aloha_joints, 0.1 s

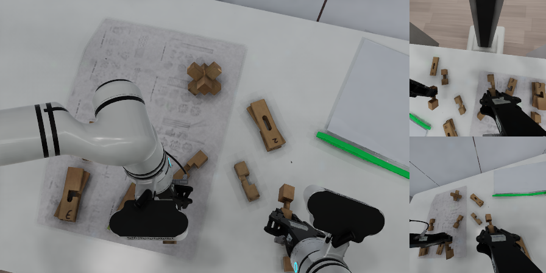R joints 20 99 -135 -120 17 76 73, 308 -109 103, 44 22 -87, -2 -97 -25, 19. L joints -61 -97 -40 -73 -76 73 289, 288 77 67, -9 -14 -99, -23 97 -12, 19. Camera 157 -17 949, 28 7 -96, 26 -97 0
[-1.072, -1.691, -0.699, -1.279, -1.319, 1.271, 5.052, 0.31, 0.352, 1.730, -2.363, -2.092, 0.296, 1.328, 1.270, 0.30]

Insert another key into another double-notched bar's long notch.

[-0.933, -1.537, -0.706, -1.639, -1.192, 1.181, 4.924, 0.00, 0.463, 1.696, -2.201, -2.124, 0.540, 1.439, 1.349, 0.00]
